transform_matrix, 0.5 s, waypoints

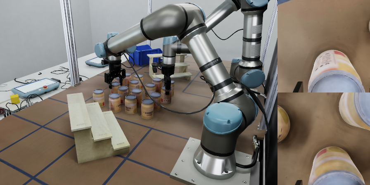R 361 -61 68, 0 0 -100, 44 -90 0, 81. L 661 29 73, 1 0 -100, -31 -95 -1, 81. Camera -47 1052 593, 43 -80 -41, -88 -47 0
right matrix: 0.898 0.441 0.003 0.361 0.441 -0.898 -0.001 -0.061 0.002 0.002 -1.000 0.068; gripper: 0.081
left matrix: 0.951 -0.309 0.009 0.661 -0.309 -0.951 0.003 0.029 0.007 -0.006 -1.000 0.073; gripper: 0.081

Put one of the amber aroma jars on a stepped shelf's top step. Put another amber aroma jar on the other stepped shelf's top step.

right matrix: 0.897 0.442 0.003 0.361 0.442 -0.897 0.000 -0.062 0.003 0.002 -1.000 0.081; gripper: 0.025
left matrix: 0.951 -0.310 0.003 0.660 -0.310 -0.951 0.006 0.030 0.002 -0.006 -1.000 0.083; gripper: 0.024
